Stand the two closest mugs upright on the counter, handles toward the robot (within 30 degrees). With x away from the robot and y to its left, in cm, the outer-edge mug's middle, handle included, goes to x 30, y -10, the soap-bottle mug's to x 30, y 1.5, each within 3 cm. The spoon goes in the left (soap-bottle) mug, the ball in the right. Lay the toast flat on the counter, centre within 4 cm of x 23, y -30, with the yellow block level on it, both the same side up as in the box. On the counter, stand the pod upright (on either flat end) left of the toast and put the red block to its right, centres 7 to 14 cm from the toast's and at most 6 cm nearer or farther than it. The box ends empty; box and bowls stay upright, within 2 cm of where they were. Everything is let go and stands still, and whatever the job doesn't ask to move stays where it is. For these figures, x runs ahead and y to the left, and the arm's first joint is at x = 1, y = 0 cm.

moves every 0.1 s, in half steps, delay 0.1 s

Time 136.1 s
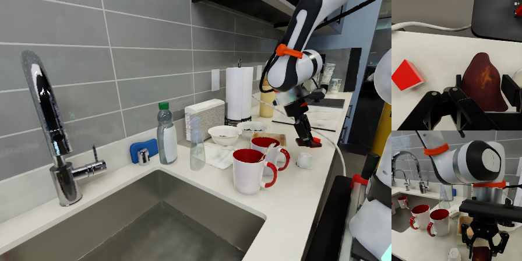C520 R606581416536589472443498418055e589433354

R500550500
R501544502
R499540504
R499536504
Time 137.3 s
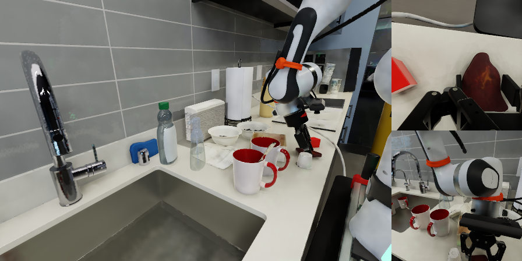C520 R606589415536589472445496417055e587437361

R499514504
R499510502
R498506499
R496502499
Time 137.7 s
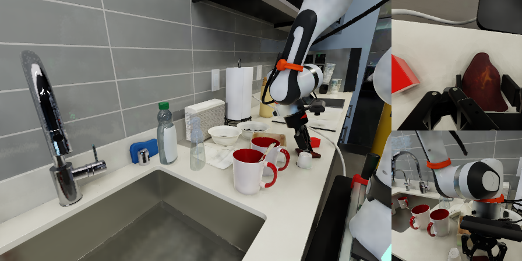C520 R606591416535590473444497417055e587437362

R496500499
R496500499
R495500497498502501520
R497498497498502501520
R498464492496502499520
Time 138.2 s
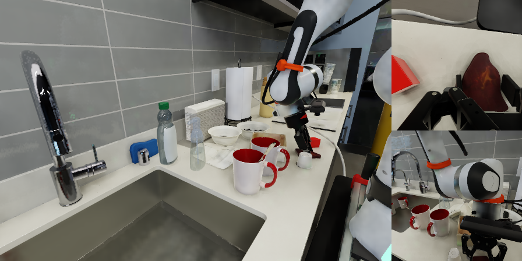C520 R606591416535590473444497417062e587437361

R501428489496502499512
R481406497499516502500
R458390507502528508500
R435406514506540513500
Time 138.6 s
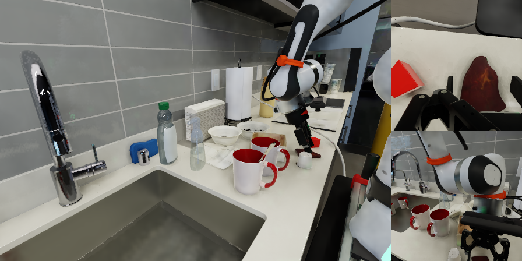C520 R606584417533590472439498421074e588435358

R424430517508546514500
R419454516508550514500
R419468514508552514500
R418472519510552514500
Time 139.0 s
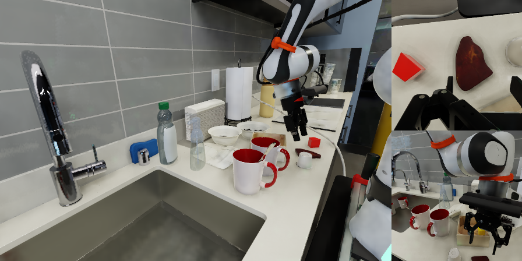C520 R597576421521594473422499437074e589432352

R416472525512552513500
R414470528514552513500
R413470530516552512500
R412470526515552510500
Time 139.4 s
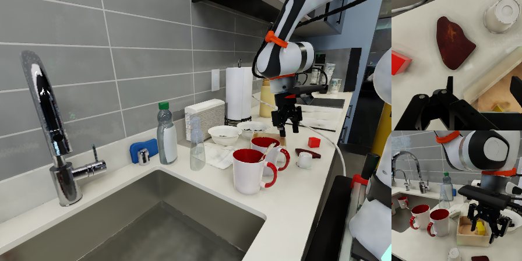C520 R587574426510597477409499459074e589432352

R413470524515552510500
R413472522515552510500
R412472520515552508500
R414472520515552508500
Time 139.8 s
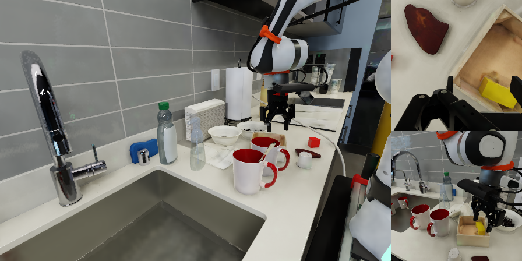C520 R577572431502599484401500485074e588432351

R414470520514552506500
R414470520516550506500
R414470520516550504500
R414480520516552504500
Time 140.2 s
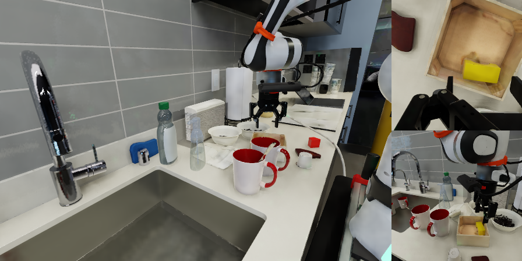C520 R567569436499600493401500510074e586432349

R416490519516550504500
R437494511511536503500
R457514503505522503500
R476528496501512502500
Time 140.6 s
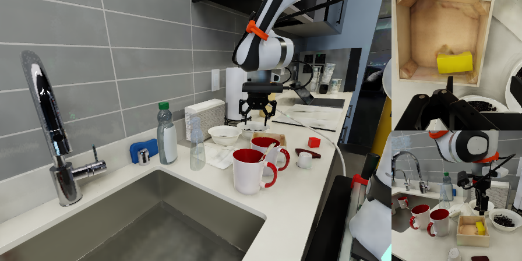C520 R558568440497600501405497531074e584432349

R486538494498506501500
R487538491
R487534489
R484528488
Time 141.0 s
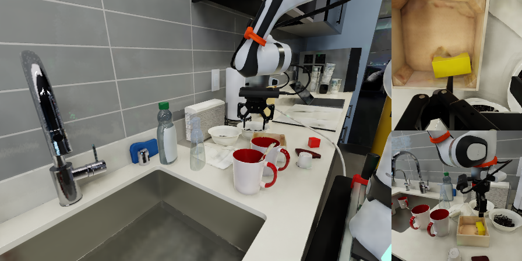C520 R558573440498600502406498533074e583433352

R482522488499502502500
R482520488
R482520486
R482516486
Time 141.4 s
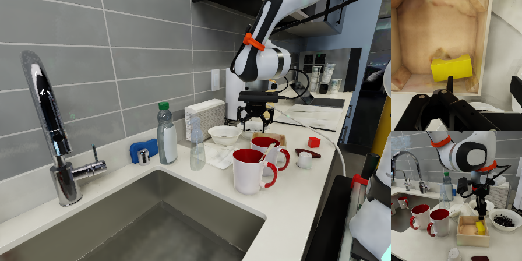C520 R558576440499600502406498534074e582434354

R482512486
R482506486
R484502486
R484500486
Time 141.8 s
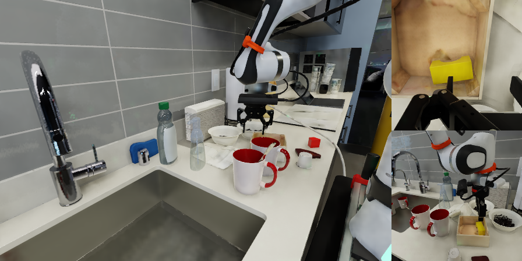C520 R558577440499600502406498534074e581435355

R484500486
R486500487
R491500490
R498498494
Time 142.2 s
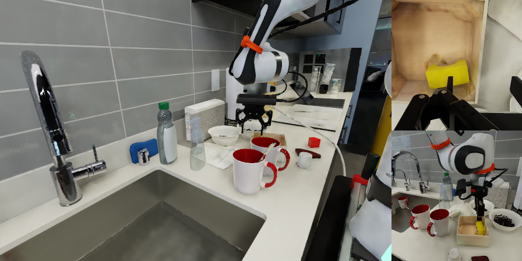C520 R556578439497600501406497535074e581435355

R501498498
R504496499
R504496499
R504496499
R504496499
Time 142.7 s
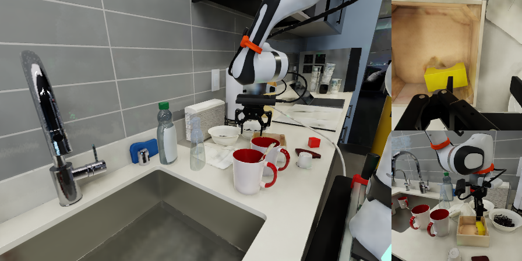C520 R556578439497600501406497535074e581435355

R504496499
R504496499
hold
hold
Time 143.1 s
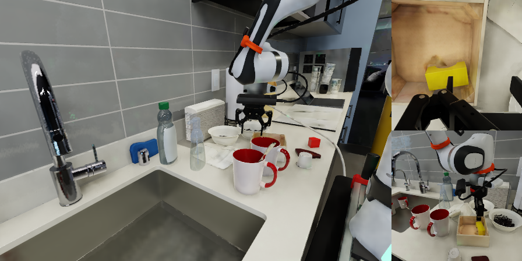C520 R556577439497600501406497534074e581435355

hold
hold
hold
hold
R497502497498502499460
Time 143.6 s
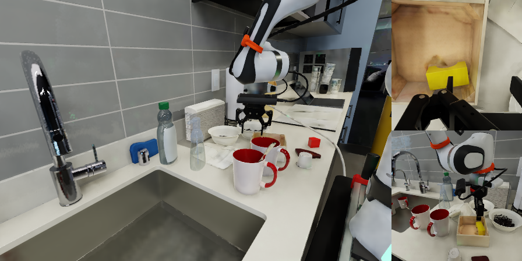C520 R556577439497600501406497534074e581434354

R495502495495502497460
R490508501498502499460
R488514510500502500470
R489520511502502499480
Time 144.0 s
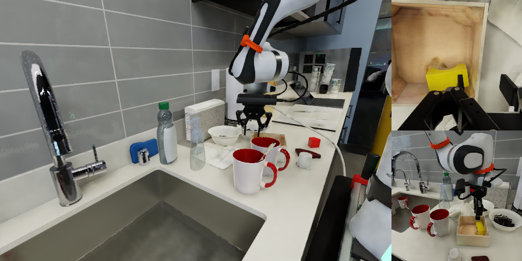C520 R556577438497600501406497534042e581435354

R489528513502502499489
R492528515
R490530517
R488532518
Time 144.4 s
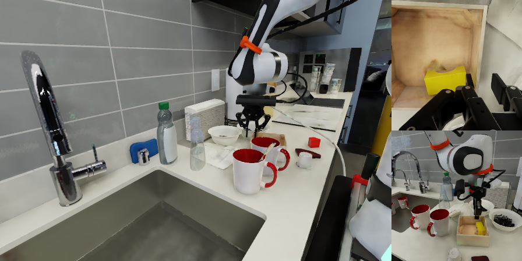C520 R555579437497600500406497534031e580435355

R486530518
R485530521
R486530518
R490530515500502500500
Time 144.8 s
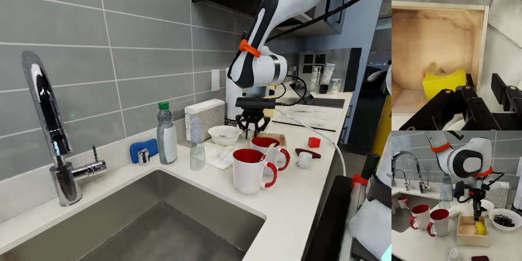C520 R555581437497600500406497534031e579436357

R490526517
R490522517
R489518520
R489514520
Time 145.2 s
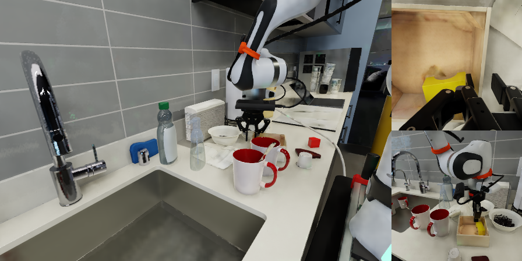C520 R555583437498600499406498534031e579436358

R489514520
R489514520
R490514517
R493512512
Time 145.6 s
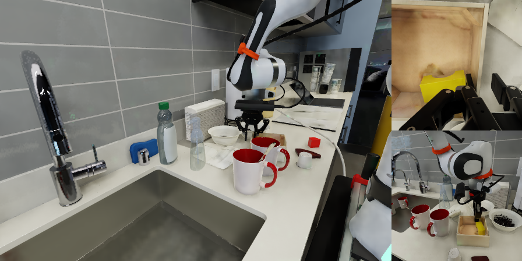C520 R554583438497600500406497534031e578437359

R496512507
R499510504
hold
R502494501
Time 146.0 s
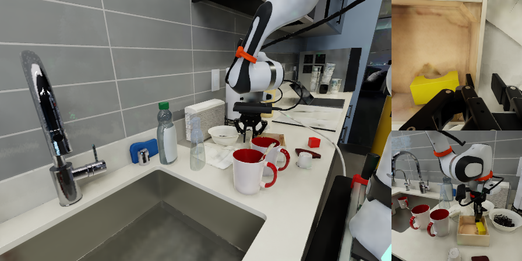C520 R553586439498600500406498534031e577438361

R502490499
R501490498
R501490496
R500492494
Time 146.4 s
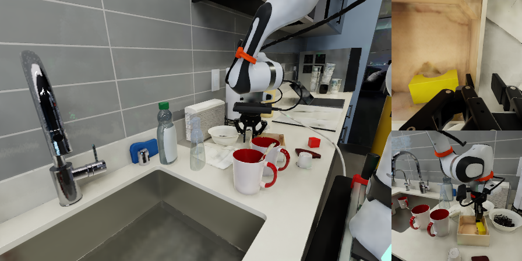C520 R553585440497600500406497534031e577439361

R500492494
R502492493
R502494493
R504496491
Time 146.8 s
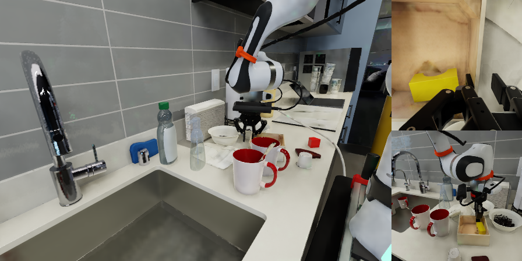C520 R553584440497600501406497534031e577438361

R504500491
R504500491
R502502493
R501500496
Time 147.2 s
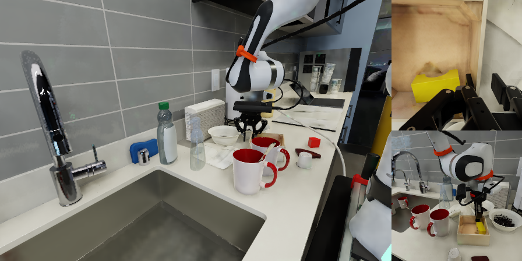C520 R554584439497600501406497535031e578438360

hold
R506502498
R512502499502500499500
R524504496
R531506493
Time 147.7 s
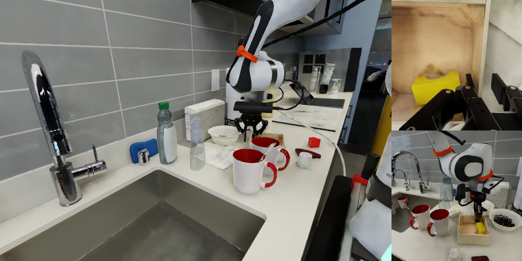C520 R554585438497600500406497535031e578438360

R529504494
R526504495502498499500
R513488496501496498500
R505476496499494498500
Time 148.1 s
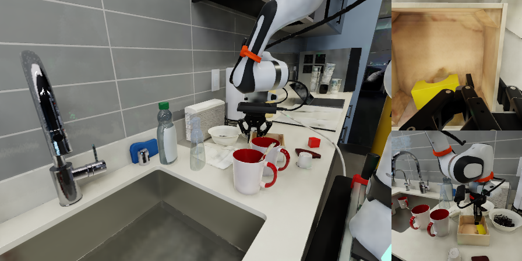C520 R558585436498600499407498537031e579437359

R501462502499494498500
R499454504499494498500
R500438506501494498500
R502424508503494497500
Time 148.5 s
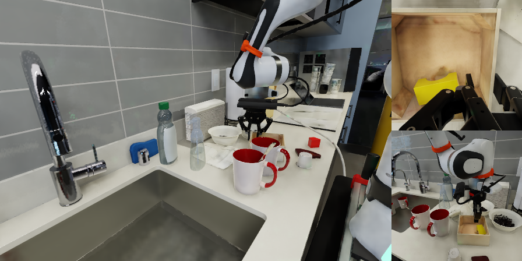C520 R557580436497600498407498536031e581435355

R529434500503496497500
R554450493
R553472489
R559490488503496497500
